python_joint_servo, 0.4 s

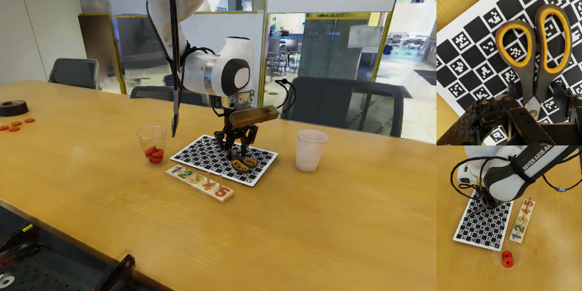R joints -16 46 4 -95 -5 145 -56, 676 -140 25, 5 -1 -100, -73 68 -5, 48. Camera -3 -359 407, 83 34 -44, 38 -92 0
arm.servo_j([-0.272, 0.799, 0.068, -1.662, -0.085, 2.531, -0.981])
arm.gripper.move(0.048)

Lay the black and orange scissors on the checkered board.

arm.servo_j([-0.270, 0.792, 0.068, -1.673, -0.083, 2.534, -0.972])
arm.gripper.move(0.070)
